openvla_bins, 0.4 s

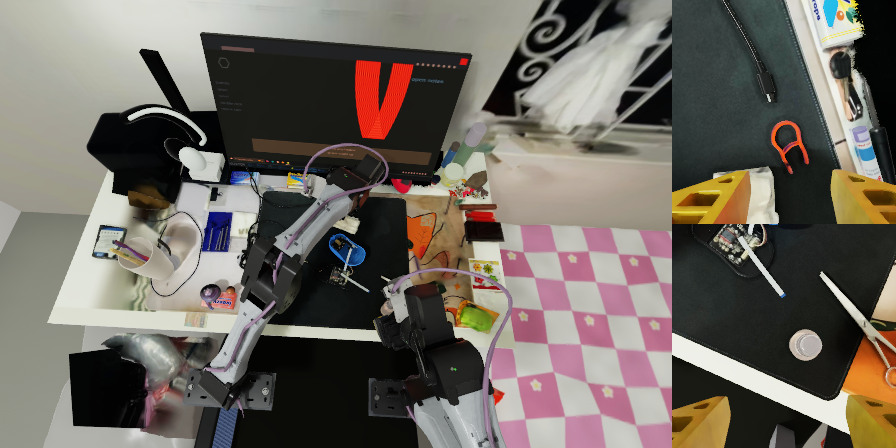R 132 200 723, -19 -4 98, 93 -33 16, 57. L -9 -64 919, -26 -3 96, 38 -92 8, 39. Camera 901, 2 -41 -91

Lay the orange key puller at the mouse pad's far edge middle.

128 128 128 128 128 128 154 132 128 123 129 129 129 106
